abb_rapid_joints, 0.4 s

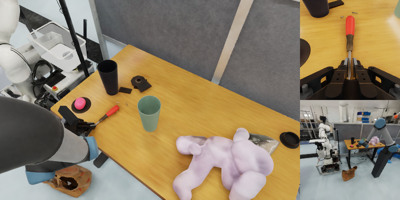R joints -127 -49 121 -186 -129 54, 358 445 22, 70 -12 -71, -16 -99 0, 9. Camera 164 -8 760, 49 35 -80, 57 -82 -1
MoveAbsJ [-126.7,-49.4,121.0,-186.2,-129.0,53.9], vmax, fine, tool0;
g_MoveTo 8.9;

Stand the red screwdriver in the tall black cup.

MoveAbsJ [-127.0,-51.1,121.0,-184.3,-128.4,54.4], vmax, fine, tool0;
g_MoveTo 0.4;
